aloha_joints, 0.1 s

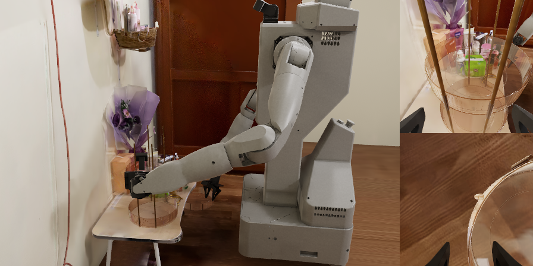R joints -21 -37 81 52 -28 -6 14, 381 -270 69, 21 30 -93, 86 -50 4, 44. L joints 20 58 -31 -62 48 -19 81, 560 435 539, 20 -94 -29, -98 -21 0, 89. Camera 145 1791 1233, 13 -93 -34, -99 -14 0
[0.343, 1.006, -0.542, -1.075, 0.836, -0.327, 1.419, 0.99, -0.369, -0.649, 1.410, 0.901, -0.482, -0.102, 0.250, 0.48]

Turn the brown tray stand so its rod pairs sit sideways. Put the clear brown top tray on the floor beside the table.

[0.339, 1.005, -0.544, -1.077, 0.833, -0.330, 1.418, 1.00, -0.367, -0.730, 1.396, 1.050, -0.497, -0.157, 0.235, 0.50]
